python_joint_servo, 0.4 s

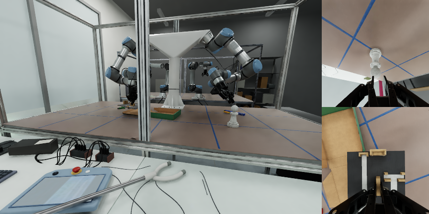R joints 49 -60 94 -93 120 -16, 548 -291 123, -1 -4 -100, 92 -39 1, 13. L joints -46 -97 -110 -97 -79 86, 576 526 178, 52 42 -74, -63 77 0, 34. Camera 1688 256 341, -95 -23 -20, -24 97 0
right.servo_j([0.852, -1.041, 1.633, -1.615, 2.100, -0.285])
right.gripper.move(0.013)
left.servo_j([-0.804, -1.692, -1.911, -1.689, -1.373, 1.508])
left.gripper.move(0.034)

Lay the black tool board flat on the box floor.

right.servo_j([0.697, -0.855, 1.533, -1.623, 2.016, -0.248])
right.gripper.move(0.000)
